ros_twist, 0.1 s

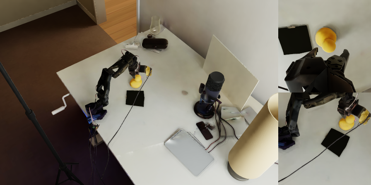R 251 59 90, 11 1 -99, 64 77 8, 56. Camera -221 -714 1097, 33 51 -79, 84 -54 1

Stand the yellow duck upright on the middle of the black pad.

twist: {linear: {x: 0.010, y: 0.000, z: 0.000}, angular: {x: 0.03, y: -0.03, z: -0.28}}
gripper: {position: 0.060}
